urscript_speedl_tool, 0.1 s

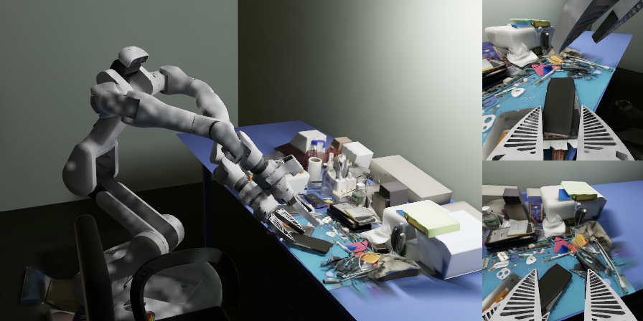R 224 707 1421, 69 72 8, 11 0 -99, 86. L 184 813 1487, 71 54 -45, -53 0 -85, 67. Camera 841, 0 34 94, 100 0 0

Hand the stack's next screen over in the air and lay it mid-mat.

speedl(in_tool([0.000, 0.000, 0.000, 0.00, 0.00, 0.00]), a=5) # right
rq_move(71) # right
speedl(in_tool([-0.011, 0.009, 0.018, 0.00, 0.00, 0.00]), a=5) # left
rq_move(128) # left
